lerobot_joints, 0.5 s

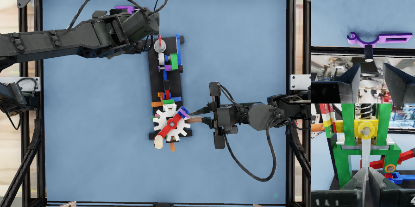R joints 9 100 15 72 4 1, -47 -84 105, -8 97 -21, 100 9 2, 3. L joints 23 114 72 -21 -39 126, 275 94 80, 71 -10 -70, 7 100 -7, 29. Camera 4 2 697, -2 3 -100, 0 -100 -3
{"right_j1.pos": 8.8, "right_j2.pos": 99.7, "right_j3.pos": 15.0, "right_j4.pos": 71.8, "right_j5.pos": 4.4, "right_j6.pos": 1.0, "right_grip.pos": 4, "left_j1.pos": 23.0, "left_j2.pos": 114.2, "left_j3.pos": 72.3, "left_j4.pos": -20.8, "left_j5.pos": -38.7, "left_j6.pos": 126.1, "left_grip.pos": 36}

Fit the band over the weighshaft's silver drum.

{"right_j1.pos": 8.8, "right_j2.pos": 99.7, "right_j3.pos": 15.0, "right_j4.pos": 71.8, "right_j5.pos": 4.4, "right_j6.pos": 1.0, "right_grip.pos": 3, "left_j1.pos": 24.4, "left_j2.pos": 116.5, "left_j3.pos": 73.0, "left_j4.pos": -18.4, "left_j5.pos": -38.3, "left_j6.pos": 127.0, "left_grip.pos": 37}
